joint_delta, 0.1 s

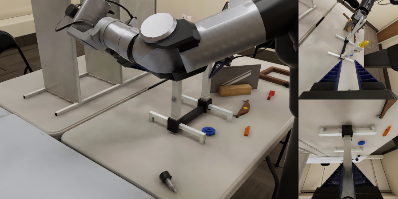R joints -62 -67 71 -87 -131 48 8, 382 -106 158, 1 67 -74, -100 0 -1, 24. L joints -57 52 -23 -58 109 98 141, 419 165 261, -14 -78 -61, -86 -21 47, 43. Camera -206 912 640, 58 -68 -45, -76 -65 0

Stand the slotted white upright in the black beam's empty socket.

R503505501507500500496476 L500500500500500500500499
